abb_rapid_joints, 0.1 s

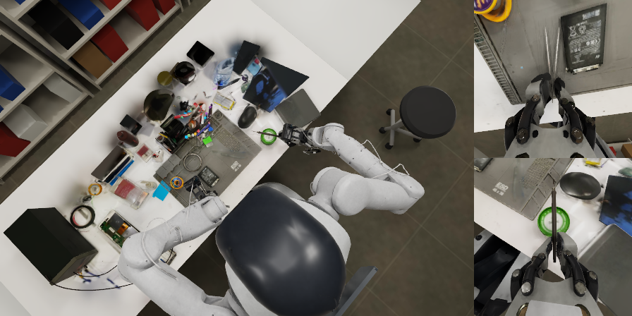R joints -140 -55 118 -111 -63 -36 7, 245 -367 61, 67 41 -62, 52 -85 0, 7. L joints -5 -80 47 -107 -75 44 26, 310 59 25, 33 -6 -94, -19 -98 0, 6. Camera 196 -28 1264, 10 -11 -99, -73 -69 0
T_ROB_R: MoveAbsJ [-140.3,-54.8,118.3,-110.6,-63.4,-35.9,7.2], vmax, fine, tool0;
T_ROB_R: g_MoveTo 7.5;
T_ROB_L: MoveAbsJ [-4.8,-80.0,47.4,-106.9,-75.4,44.3,25.7], vmax, fine, tool0;
T_ROB_L: g_MoveTo 6.0;

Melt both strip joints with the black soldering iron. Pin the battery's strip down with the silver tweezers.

T_ROB_R: MoveAbsJ [-142.4,-48.3,123.1,-120.0,-44.9,-35.5,27.6], vmax, fine, tool0;
T_ROB_R: g_MoveTo 0.0;
T_ROB_L: MoveAbsJ [-9.8,-80.9,43.8,-109.1,-83.3,46.0,21.6], vmax, fine, tool0;
T_ROB_L: g_MoveTo 0.0;
